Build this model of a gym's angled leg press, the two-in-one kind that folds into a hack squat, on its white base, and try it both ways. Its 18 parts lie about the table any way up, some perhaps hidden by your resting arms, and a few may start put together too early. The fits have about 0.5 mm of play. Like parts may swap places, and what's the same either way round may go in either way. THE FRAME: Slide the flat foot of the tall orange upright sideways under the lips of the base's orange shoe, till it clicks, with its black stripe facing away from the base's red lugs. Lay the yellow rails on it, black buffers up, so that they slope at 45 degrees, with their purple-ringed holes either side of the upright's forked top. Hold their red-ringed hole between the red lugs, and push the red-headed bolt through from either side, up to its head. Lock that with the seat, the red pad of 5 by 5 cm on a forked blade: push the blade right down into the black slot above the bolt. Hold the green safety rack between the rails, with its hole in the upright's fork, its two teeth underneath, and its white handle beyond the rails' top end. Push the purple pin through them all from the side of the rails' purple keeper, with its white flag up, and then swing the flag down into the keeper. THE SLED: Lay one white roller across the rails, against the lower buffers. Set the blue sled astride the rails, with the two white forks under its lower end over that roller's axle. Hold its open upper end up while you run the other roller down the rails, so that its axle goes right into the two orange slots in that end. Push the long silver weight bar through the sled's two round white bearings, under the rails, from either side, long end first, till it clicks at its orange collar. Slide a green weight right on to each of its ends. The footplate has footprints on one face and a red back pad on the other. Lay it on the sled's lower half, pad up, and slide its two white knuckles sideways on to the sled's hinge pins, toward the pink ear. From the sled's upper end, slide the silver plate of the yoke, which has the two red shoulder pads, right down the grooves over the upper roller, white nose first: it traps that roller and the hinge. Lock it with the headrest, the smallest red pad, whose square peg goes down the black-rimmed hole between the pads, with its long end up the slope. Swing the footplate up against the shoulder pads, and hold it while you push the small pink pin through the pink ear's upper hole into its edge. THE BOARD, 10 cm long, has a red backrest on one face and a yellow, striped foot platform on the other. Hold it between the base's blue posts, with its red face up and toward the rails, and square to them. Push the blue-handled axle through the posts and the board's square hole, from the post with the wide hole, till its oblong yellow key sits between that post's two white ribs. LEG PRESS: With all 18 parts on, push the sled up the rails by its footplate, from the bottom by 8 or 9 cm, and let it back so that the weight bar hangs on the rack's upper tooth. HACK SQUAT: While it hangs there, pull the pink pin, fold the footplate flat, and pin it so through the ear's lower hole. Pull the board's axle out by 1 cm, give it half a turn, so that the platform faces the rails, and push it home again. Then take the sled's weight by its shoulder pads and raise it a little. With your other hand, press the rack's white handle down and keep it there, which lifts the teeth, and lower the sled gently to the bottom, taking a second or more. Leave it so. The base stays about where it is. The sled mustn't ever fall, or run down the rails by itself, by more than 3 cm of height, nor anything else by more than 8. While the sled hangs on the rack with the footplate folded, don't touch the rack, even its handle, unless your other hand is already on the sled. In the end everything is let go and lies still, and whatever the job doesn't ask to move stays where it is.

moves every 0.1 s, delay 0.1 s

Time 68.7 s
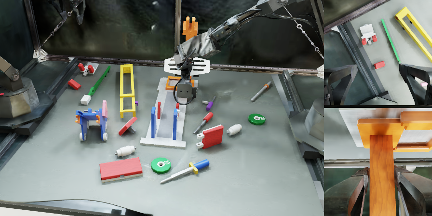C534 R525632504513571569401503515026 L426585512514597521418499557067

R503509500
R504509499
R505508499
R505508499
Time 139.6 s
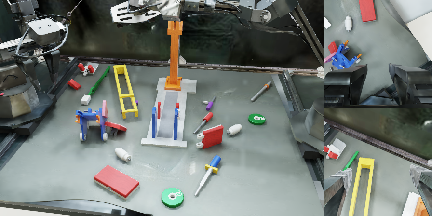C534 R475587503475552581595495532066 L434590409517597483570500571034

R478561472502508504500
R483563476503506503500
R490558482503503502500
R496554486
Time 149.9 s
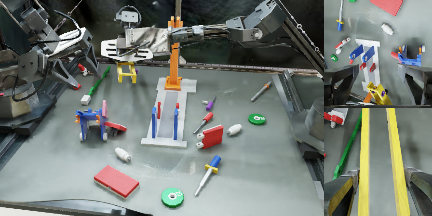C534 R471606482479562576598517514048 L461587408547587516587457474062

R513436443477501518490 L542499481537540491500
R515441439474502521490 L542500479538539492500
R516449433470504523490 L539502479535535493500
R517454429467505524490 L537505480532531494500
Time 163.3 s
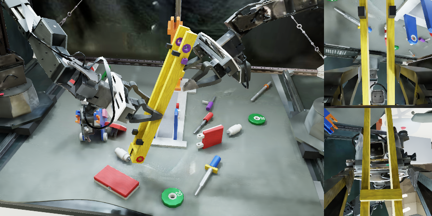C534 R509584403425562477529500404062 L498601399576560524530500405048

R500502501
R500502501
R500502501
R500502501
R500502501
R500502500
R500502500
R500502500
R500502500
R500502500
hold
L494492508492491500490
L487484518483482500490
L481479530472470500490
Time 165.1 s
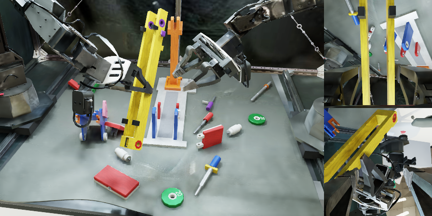C534 R511586405428566478531503405044 L489594412561574528572463442048

R514528554517488486500 L468494535462450502490
R516537557514486484500 L465495528463450503490
R518540555511485484500 L464496524463450504490
R523541552507482485500 L463494518463449506490
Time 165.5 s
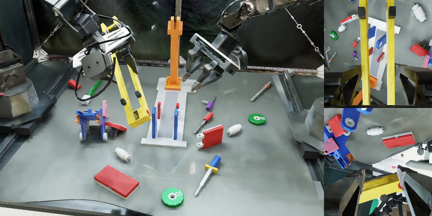C534 R518599424445582482548514414036 L478591424543588522587453515048

R527540550504480486500 L463492513464449507490
R532540547499478489500 L465491506467453507490
R535540544495477492500 L468491502470457507490
R531538535492481496500 L476492500477467507490
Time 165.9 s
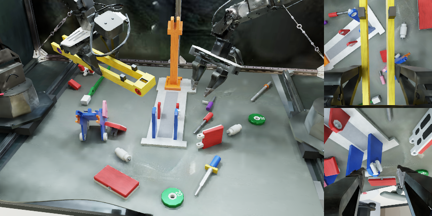C534 R529616442466590473572507431036 L466588428529596504559479578048

R525537526492486499500 L482494500482475506490
R514531513494492500500 L489499499490486504490
R507527504497497500500 L495501500496493503490
R502516499 L498503500499498502490
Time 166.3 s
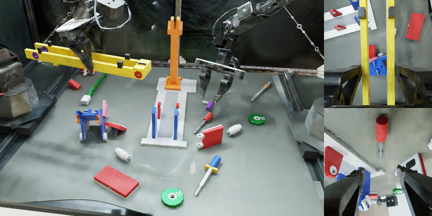C534 R537629451473588461583501444036 L461585428525597493537498593048

R500506498 L500503500
R500500497 L500503500
R501499497 L500503500
R501499498 L500503500
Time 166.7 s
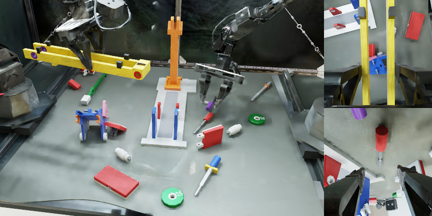C534 R537632451473588461583500444036 L460585428524597493536498593048

R501498497 L500503500
R500498498 L500503500
R500498498 L500503500
R500498498 L500503501
R500498498 L501503501
R500498498 L501502501
R500498498 L501502501
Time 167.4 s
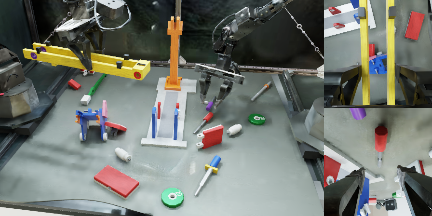C534 R537632451473588461583500444036 L460585428524597492536499593048

L501502501
L501502500
L501502500
L501502500
L501502500
L501502500
L500502500
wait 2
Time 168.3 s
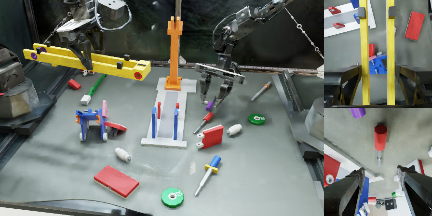C534 R537632450473588461583501444036 L460585428523597492536499593048

hold
R500502501
R500504501
R500506500
R500507500
R501508499
R501509500
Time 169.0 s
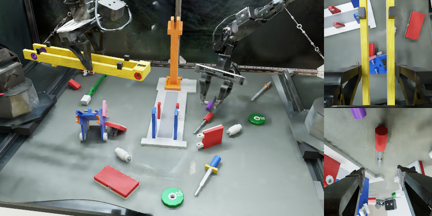C534 R537632450472588461583501444036 L460586428523597492535499594048

R501509500
R501508500
R501508500
R501508500500501499500
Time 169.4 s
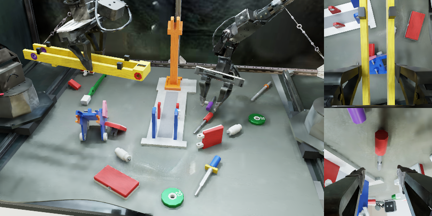C534 R537634450472588461583501444036 L460586428523597492535499594048

R501509500
R501509500
R501508500
R501508500
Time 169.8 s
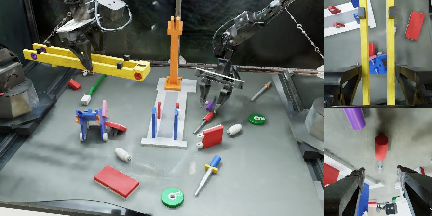C534 R537636450472588461583501444036 L460586428523597492535499594048

R502509500
R502509500
R502509500500501499500
R502509501
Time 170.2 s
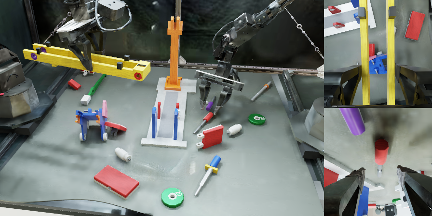C534 R538638450472588461583501444036 L460586428523597492535499594048

R501508501
R501508500
R501508500
R502509500500501499500
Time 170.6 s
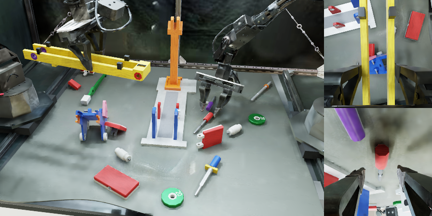C534 R538639451472588462582502443036 L460586428523597492535499594048

R502509500
R502508500
R501508500
R501509500
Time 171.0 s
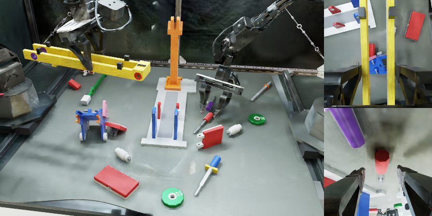C534 R538641451472588463582502443036 L460586428523597492535499594048

R501509500
R502509499
R501509500
R502508500
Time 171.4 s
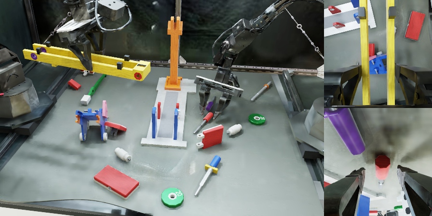C534 R538643451472588463582502443036 L460586428523597492535499594048

R502506500
R502504500
R501503500
R501504500
R501504500
R502504500
R501503500
R501503500
R501503500
R501503500
R501503500
R501503500
R501502500
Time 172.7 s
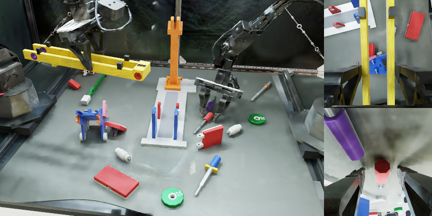C534 R538644451472588462582502443036 L460586428523597492535499594048

R500500500
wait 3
R500500500500500500465
R500500500500500500465
R500500500500500500479
R500500500500500500486
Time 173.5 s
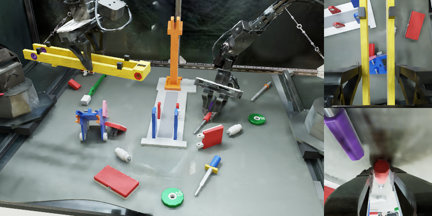C534 R538644451472588462582501443015 L460586428523597492535499594048

R500500500500500500486
R500500500500500500486
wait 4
R500493500
R500486500
R499487501
R497490502
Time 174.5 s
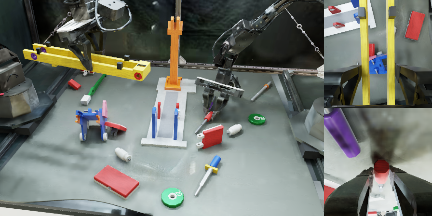C534 R539643450473588462582500443015 L460586428523597492535499594048

R496494502
R496494503
R496494503
R496494503
R496495503
R496495503
R496496503
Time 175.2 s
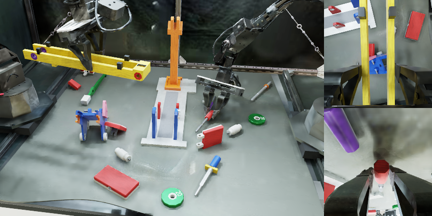C534 R539642450474588462582500443015 L460586428523597492535499594048

R497496502
R497496502
R497497502
R497498502
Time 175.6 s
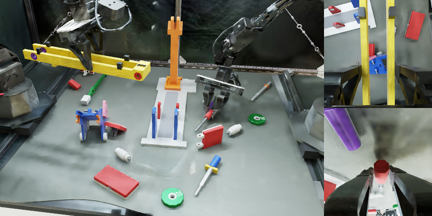C534 R538641450473588462582501443015 L460586428523597492535499594048

R498498501
R498498501
R498498501
R498498501
R498498501
R498498501
R498498501
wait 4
R503485508506496502490 L502489513505501502490
R507469515512491504490 L503478526511502503490
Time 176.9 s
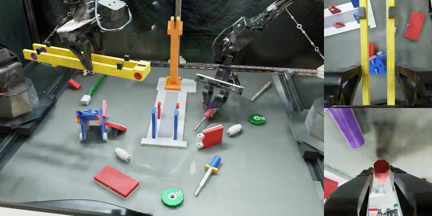C534 R538640451472589463583502444015 L460585429523597493536498593048

R509461526523483507490 L503477551519503506490
R511462534531478508490 L502482568525504509490
R509465537536476508490 L497487579528503513490
R508468536537475507490 L492487581529501516490
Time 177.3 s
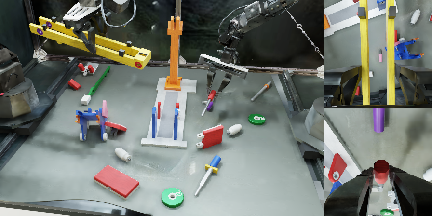C534 R540627460470594483591523465015 L460579446514598515542480589048

R507475534537475506490 L488485580528501519490
R505480532538475505490 L485482580527502522490
R501486528538475504490 L496482571523509527490
R498489526538474504490 L508484563520515532490
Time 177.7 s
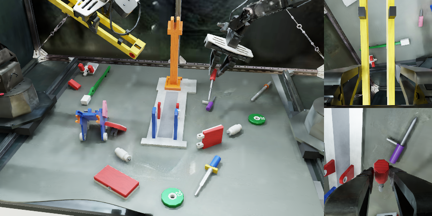C534 R542616474461591517592538506015 L457575474492588547554464576048

R493492517537472504490 L535498534511524528490
R490494512536472505490 L555510511502530524490
R485496499534469505490 L565520487495533516490
R483497489533467506490 L566525474493532511490
